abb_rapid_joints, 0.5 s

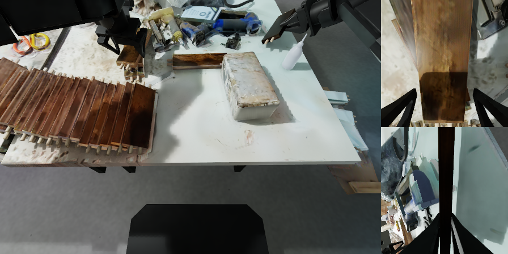R joints -67 30 52 -40 -110 -23 54, 801 -290 54, 51 53 -67, -36 -58 -73, 14. L joints 84 -35 -97 79 95 34 -67, 674 211 48, 17 -3 -98, -17 -99 0, 78. Torso joints 140. Base. Camera 219 27 382, 50 0 -87, 0 -100 0
T_ROB_R: MoveAbsJ [-66.9,30.2,52.1,-39.8,-110.4,-23.0,54.2], vmax, fine, tool0;
T_ROB_R: g_MoveTo 14.1;
T_ROB_L: MoveAbsJ [84.2,-34.7,-96.9,79.0,94.9,34.3,-66.6], vmax, fine, tool0;
T_ROB_L: g_MoveTo 78.2;
Set_torso [140.0];
Set_base [0.0,0.0,0.0];

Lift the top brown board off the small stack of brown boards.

T_ROB_R: MoveAbsJ [-66.1,29.9,52.0,-39.5,-110.4,-22.9,54.2], vmax, fine, tool0;
T_ROB_R: g_MoveTo 0.0;
T_ROB_L: g_MoveTo 78.0;
